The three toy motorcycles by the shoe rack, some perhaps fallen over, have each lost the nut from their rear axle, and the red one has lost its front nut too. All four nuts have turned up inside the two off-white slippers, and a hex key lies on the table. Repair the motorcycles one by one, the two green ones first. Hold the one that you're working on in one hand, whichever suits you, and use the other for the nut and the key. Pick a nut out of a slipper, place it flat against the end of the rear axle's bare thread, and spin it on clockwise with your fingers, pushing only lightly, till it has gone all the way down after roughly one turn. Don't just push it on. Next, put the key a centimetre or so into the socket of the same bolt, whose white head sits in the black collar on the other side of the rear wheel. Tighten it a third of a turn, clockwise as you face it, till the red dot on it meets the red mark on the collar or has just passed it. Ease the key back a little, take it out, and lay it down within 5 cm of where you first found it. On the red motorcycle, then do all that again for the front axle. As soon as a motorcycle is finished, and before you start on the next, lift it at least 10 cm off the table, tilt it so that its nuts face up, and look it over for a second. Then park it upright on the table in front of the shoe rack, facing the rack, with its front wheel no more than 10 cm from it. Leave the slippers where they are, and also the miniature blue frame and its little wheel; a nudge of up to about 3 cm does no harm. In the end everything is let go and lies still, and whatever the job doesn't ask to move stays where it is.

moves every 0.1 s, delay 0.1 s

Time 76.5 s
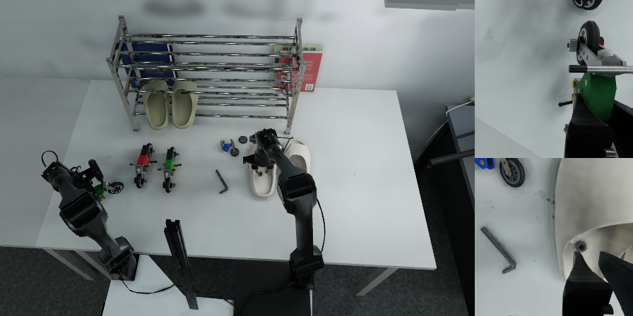C559 R519826428499600501600501500027 L368818398518597513556501417023

L511460531506485507490
L521457537507480506490
L534458538508477502490
L541459537508476499490
L540467530507480497490
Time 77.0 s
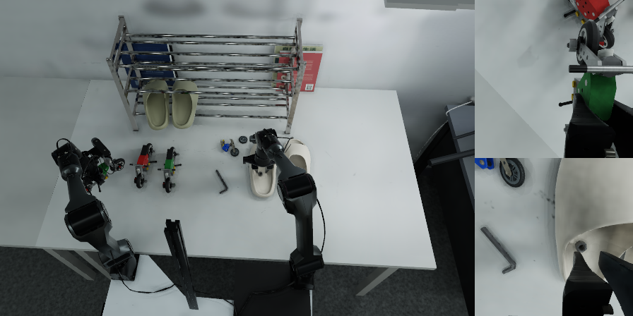C559 R519826428499600501600501500027 L376801412506597524572513432023

L537474523506483496490
L534479519506486496490
L524485515505490497490
L525486514504492497490
L530486515504493496490
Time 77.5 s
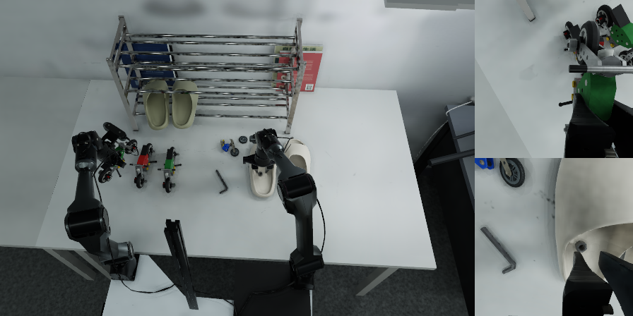C559 R519826428499600501600501500027 L392792420505595531584512448023

L536486517504492495490
L527490514504494495490
L528494513502495495490
L533497513501495495490
L540497515501495494490
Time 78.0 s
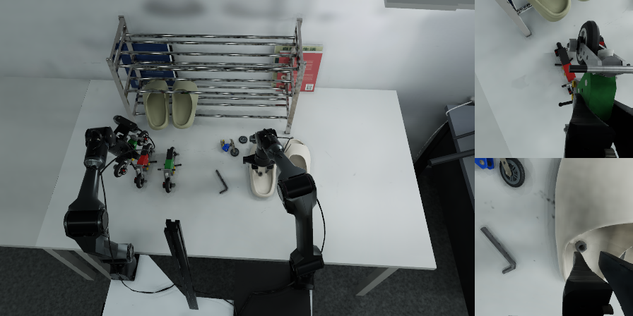C559 R519826428499600501600501500027 L405786424509593535589509455023

L530498513501496495490
L530501513500497496490
L534504513499497496490
L541505513499497496490
L531505511499497497490
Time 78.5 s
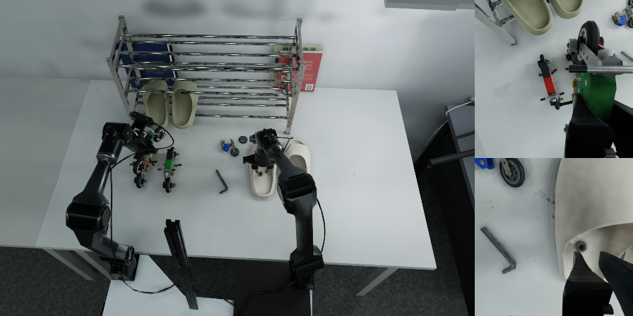C559 R519826428499600501600501500027 L420786427513593534591502458023

L531507511499497497490
L533511512498496498490
L540514512497496497490
L530511511498496498490
L529514512499495499490
